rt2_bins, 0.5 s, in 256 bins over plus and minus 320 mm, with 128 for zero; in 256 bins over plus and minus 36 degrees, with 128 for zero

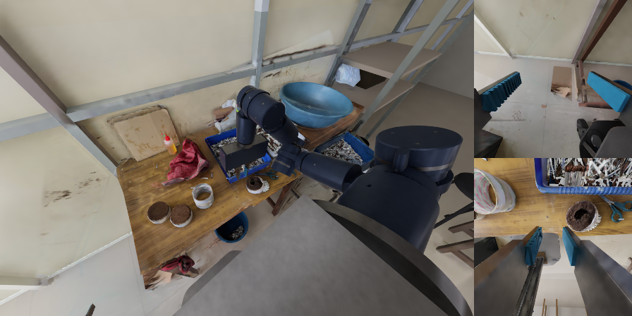R 393 -284 157, -4 6 -100, -17 -98 -5, 28. L 414 424 -108, 72 -1 -69, 0 -100 1, 92. Base. Head -38 50. Camera 139 -50 656, 51 -41 -76, -62 -78 1

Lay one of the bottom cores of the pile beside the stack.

0 119 77 98 163 150 79 178 128 128 128 128 128 128 1 128 128 128 128 128
